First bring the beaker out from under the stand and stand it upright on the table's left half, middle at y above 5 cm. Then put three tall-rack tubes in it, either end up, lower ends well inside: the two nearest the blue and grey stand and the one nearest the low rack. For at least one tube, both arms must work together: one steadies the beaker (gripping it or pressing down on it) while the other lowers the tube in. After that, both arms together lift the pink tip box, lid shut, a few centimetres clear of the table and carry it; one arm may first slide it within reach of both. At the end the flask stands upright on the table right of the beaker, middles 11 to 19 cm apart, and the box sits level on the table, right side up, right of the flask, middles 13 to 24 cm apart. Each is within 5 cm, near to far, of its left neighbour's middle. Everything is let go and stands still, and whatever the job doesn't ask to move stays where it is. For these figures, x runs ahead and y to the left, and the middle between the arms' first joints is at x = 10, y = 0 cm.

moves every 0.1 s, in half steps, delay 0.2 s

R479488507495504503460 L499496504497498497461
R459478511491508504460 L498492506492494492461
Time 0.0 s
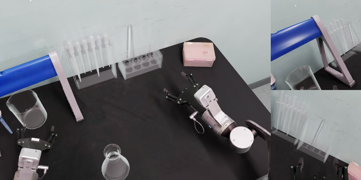C556 R532666374439505579574467559071e616646259 L429671337498510600594535499071e437646194

R440460512492508508460 L499482510491492489473
R438460514491508510480 L499480512491492489492
R435460515489508509491 L501478513491492489500
R435460515490508507500 L499478512489492489500
R435456515490508507500 L500478515489492489500
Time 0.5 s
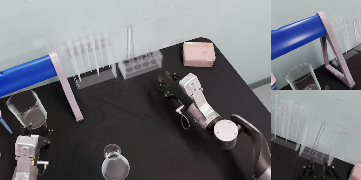C556 R522661378445510583579475555021e608648261 L428670338493519598596527501033e437646195

R437458516490508507500 L498478514491490489500
R437458516490508507500 L500478515491492487500
R437462516489508509500 L501478513489492487500
R436460513489510509500 L498478514491490489500
R438462514490510507500 L500478515491492489500
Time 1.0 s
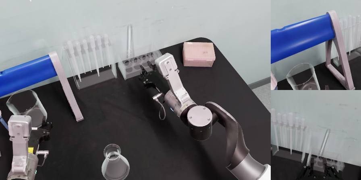C556 R507653382452517586585485551020e593649267 L428667341488532594598517507033e438646199

R437460516490508507500 L501480513489492487500
R439460518490508507500 L498476514491490489500
R464472511495506505500 L499482510495496495500
R468476512495504505500 L502484509496496493500
R468484516493506504500e471474529 L498490508492494492500
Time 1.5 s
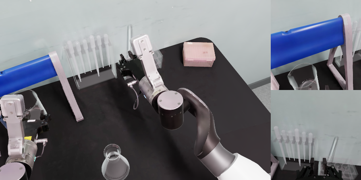C556 R493645385458523588590495544020e576646272 L427663344485542589599508513033e440647206

R463476514495506505500e472470532 L499484510496494493500
R478482511 L498490506
R484492512 L501494504497498497500
R487502517 L499496504495498496500
R487502517 L498490506497498495500
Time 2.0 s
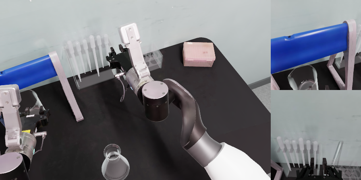C556 R486641388461526588591499541020e570641277 L427661345484547587599504516033e441647210

R490500514e504480524 L499494504
R490498512e506480524 L499494504499498498500
R496496515 L499496504497496497500
R494500515 L499494504
R490500512499500502500 L501496504499498498500
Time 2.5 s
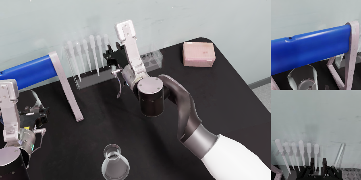C556 R484642392461526588591500541020e569637281 L427660346484550585598501518033e442647213

R495498505
R496496501e506492510
Re506494508
R501496502
hold
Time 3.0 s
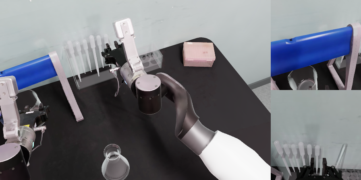C556 R483643394461526588591501541020e568635283 L427660346483551584598500519033e443647215

hold
R493504517 L495514519
R486508534 L487528538
R482506534 L489532545
R483504531 L492528542
R485504525 L494522536
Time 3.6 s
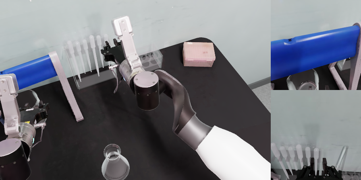C556 R481644398461526588591501541020e566632285 L425663351483551584598500520033e443645218

R490500514e493474517 L498514520
R493498510e498478516 L500510516
R498498514 L501512519
R496500513 L501512519
R492500508 L500508515
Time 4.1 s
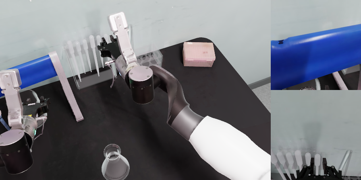C556 R479645403461526588591500540020e561626288 L423668358483551584598500520033e443643224

R492498508 L501508513
R494500507 L501508513
R494500507 L503508513
R494500507e495480511 L503506513
R495498505e497484510 L502504507
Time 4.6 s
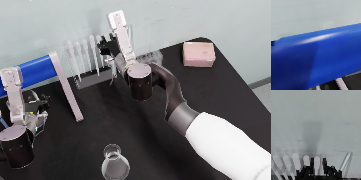C556 R478646405461526588591500540020e559623289 L422670361483551584598500520033e444642227

R501494504 L503502503
hold
hold
hold
hold
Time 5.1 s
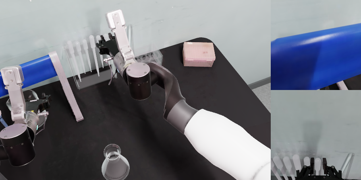C556 R477646406461526588591500541020e558620290 L422671362483551584598500520033e444641228

hold
hold
hold
R500500500500500500481 L500500500500500500468
R498500499500500500481 L500500500500500500468
R498500499500500500491 L500500500500500500480
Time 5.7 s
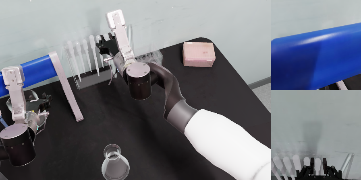C556 R477646406461526588591500541015e558620290 L423671362483551584598500519026e444641228

R496500499500500500494 L500500500500500500493
R496498499500500500494 L500500500500500500493
R496498499500500500494 L500500500500500500493
R503490480 L500496500
R510482463 L500492500
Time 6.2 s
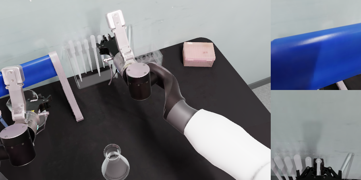C556 R477646406461526588592500540007e559621290 L423671363483551584598500519007e444641228

R515482452e560536500 L500486500
R517480449e559530498 L498482501
R512466456 L495480503
R508462465 L493482502
R507462475 L494482500
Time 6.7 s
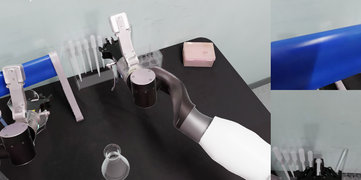C556 R481641396461526589592500540007e569627290 L424670362484552584598500519007e444641228

R504478487 L492486500
R505482489 L491488502
R505482489 L494488500
R505480489 L494488500
R503484490 L493488502
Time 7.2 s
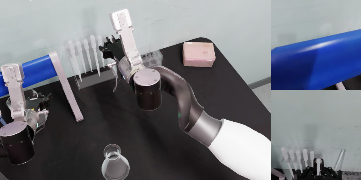C556 R482634391461526588591500540007e574629289 L423668362484552584598500519007e444641228

R504488493 L494490500
R502488492e510494507 L494490500
R504490493e510494507 L494490500
R502482494 L494490500
R501486496 L494490500
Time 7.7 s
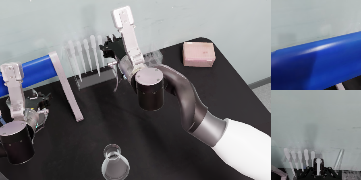C556 R483631389461526588592500540007e575629290 L424667362484552584598500519007e444641228

R501492498 L496494501
R502496501 L496494501
L496494501
L496494501
L496494501
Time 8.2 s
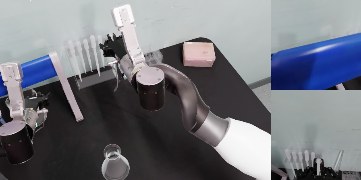C556 R483629388461526588591500540007e576629290 L423667362484552584598500519007e444641228

L498496501
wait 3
R487498480500492500494 L515498483500510500493
R475496458500486500494 L533498466500520500493
R468500443498484499494 L543504450498524499493
R467502439498482499494 L546506447498526499493
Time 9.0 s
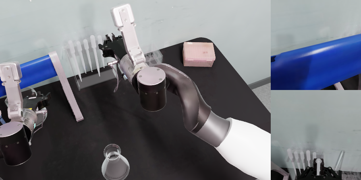C556 R482628385458525587590500543007e577629290 L425665361487551585599500515007e442641226

R467500439498482499494 L546504447499528502493
R469502439498482499494 L546506447499526502493
R467500439500482500494 L545506444498528499493
R469502439500484500494 L543506442498530499493
R467502439498482499494 L534506439499530502493
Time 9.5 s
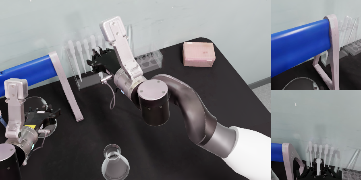C556 R474626371445526579582501557007e580631289 L436665348508551586600500491007e434641213

R467502439498482499494 L534508437498532501493
R469500439500482500494 L529510435498534501493
R468502437498482499494 L525508434500536500493
R469502439498482499494 L521510433498536501493
R467500439500482500494 L519512433498534501493
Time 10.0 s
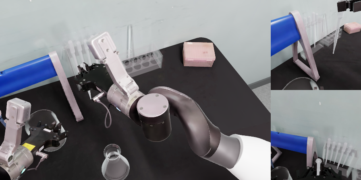C556 R466625355434527570573501569007e582633287 L446664333533550580592500462007e425635201

R470502437499482498494 L519510433498534501493
R470502437498482499494 L520512431498536501493
R470498437500482500494 L519510433498536499493
R470502436500482500494 L517510432498536499493
R470502436498482499494 L517510434498536501493
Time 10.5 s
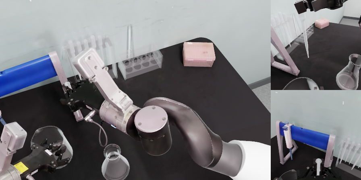C556 R458625340424527558561501579007e582633287 L452665316557551564574501433007e419627194

R470502436498482499494 L516508436498534501493
R470498436498482499494e488508490 L514514452500526500493
R471498434498482499494e488508492 L508522465500518500493
R470504436498484501494 L503526480498510499493
R470510436498482501494 L502526492
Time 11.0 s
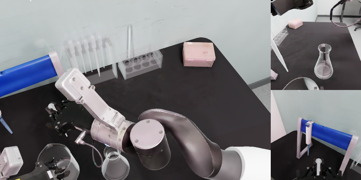C556 R451624325416528546548502588007e581634286 L456667301573551545552501415007e416624192

R474534453494486498494 L502516499e495492503
R478556473492492498494 L502508499e491486502
R484574491491496495494 L499508496
R489578501489498495494 L499506496
R493576504488500497494 L499506496
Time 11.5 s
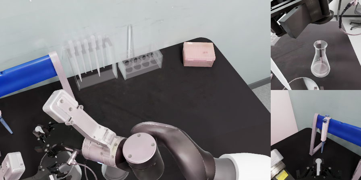C556 R445631314411530535538505592007e579636285 L457670300575551543549501413007e416623193

R493578502490500497494 L499506496
R494550498495500496494 L501506498
R496544499495500496494 L501506498
R494544498494498498494 L501506496e494488500
R496552499495498496494 L501506496e494488500
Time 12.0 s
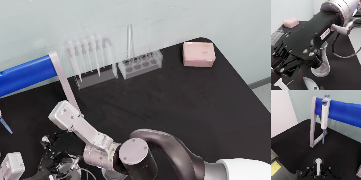C556 R444647316412535533538511592007e580638282 L457670300575551543550501413007e416622193

R497530497 L499506496
R495524495496500499494 L499506498
R495524496 L499506498
R497526497 L499506498
R497522497496500499494 L501506496
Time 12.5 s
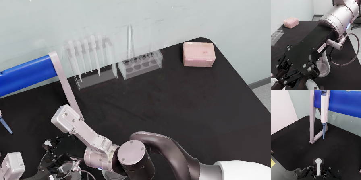C556 R443655316412537531538513591007e579639282 L457670300575551543550501413007e415621193

R497520495 L501506496
R497518495 L501506496
R497520495 L501506496e494490500
R497520495498498499494 L501506496e494488500
R497514495 L501506498
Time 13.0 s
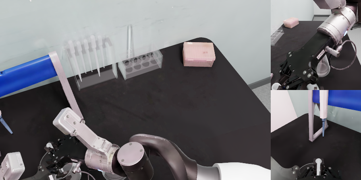C556 R443659317413538531539515591007e579640281 L457670300575551543550501413007e415621193

R497506497 L501504498
R497502495 L499504498
R497502495 L499504498
R497502495 L501504498
R497502495 L501504498
R497502495 L499504498
R497502495 L499504498
L501504498
L501504498
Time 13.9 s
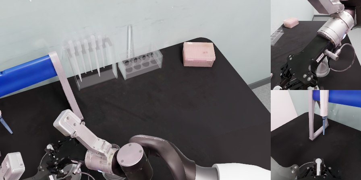C556 R443661316413538530538515591007e578640280 L457670299575551543550501413007e414619194

L499504498
L499504498
L499504498
L501504498
L501504498
L499504498
L499504498
L501504498
L501504498
R500500500498500499520 L499504498
R500500500498500499520 L499504498
R501500502500500500516 L501504498
R501496502 L501504498
R501496502 L499504498
R501498502 L499504498
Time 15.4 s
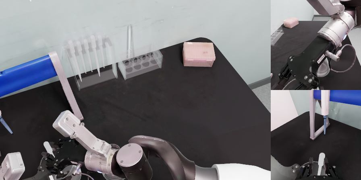C556 R442662316413539529537516591026e579640280 L457670299575551543550501413007e414619194

R501498504 L501504498
R501498504 L501504498
R501496504 L499504498
R515476498 L499504498
R529458494 L501504498
R533436495 L501504498
R533426495 L501504498
R526412495 L499504498
R523404498 L499504498
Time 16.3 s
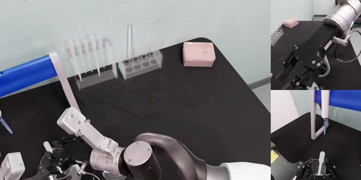C556 R448654314413540529538516591026e582640281 L457670299575551543550501413007e414619194

R512434503 L501504498
R504472507 L501504498
R503496505 L501504498
R503496505 L499504498
R501494504 L499504498
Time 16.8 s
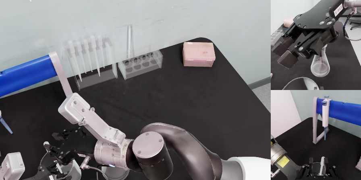C556 R451640313413539529537516591026e584638283 L457670299575551543550501413007e414619194

R501494504 L501504498
R501494502 L501504498
R501496502 L498504499
R501496502 L498504499
R501496502 L499504498
R501496502 L499504498
R501496502 L500504500
L500504500
L499504498
L499504498
hold
R524498511503504497540 L500504500498498501514
R548496522504508495540 L500504500498498501512
R561496528504508493533 L499502498500500500509
R565498527504508493514
R567498527504508493505 L490478493
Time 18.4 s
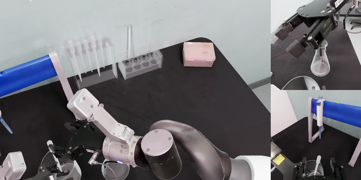C556 R458639316415540533541513590062e589638283 L457671299574552543550500414018e414619193

R567500527504508493500 L480454488
R567498527504508493500 L476432495502498501500
R567498527504508493500 L477426502504494499500
R567496527504510493500 L494438529508482500500
R567498527504510493500 L508454552508470500500
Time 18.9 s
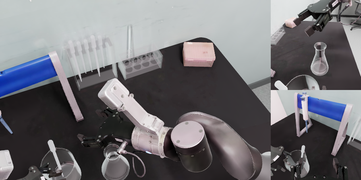C556 R475638323420544541548506587070e601636282 L453663297574552543551499414018e412615191

R565500529504508493500 L525462557509470498500
R566502531505508491500 L525464559509468498500
R566504533505510491500 L529464560509468496500
R563508536505510491500 L531464561509470496500
R561514540505510491500 L531462561509470496500
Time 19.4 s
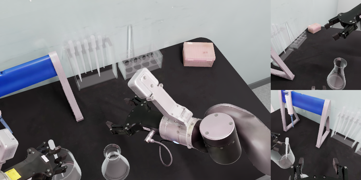C556 R492637331427548549555499583070e612633281 L455653311558549566574504432018e412615189

R559516542505510491500 L530460563509468496500e515534529
R554518544505512491500 L531462561509468496500
R551522548505512489500 L533462561509470496500
R548526551505512489500e522478502 L535460562510470494500
R546528552505512489500e520478503 L532456563510468494500
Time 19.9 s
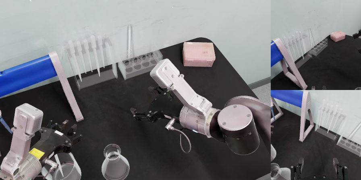C556 R506640342436551558562490577070e620628279 L460647327534544583591506459018e417624196

R545528554505512489500 L529458566509468496500
R541530553505512489500 L527460568511468497500
R539532553505512489500 L522470571512466495500
R539532553505510491500 L517476571510466494500
R539532553505510491500 L511484572507466496500
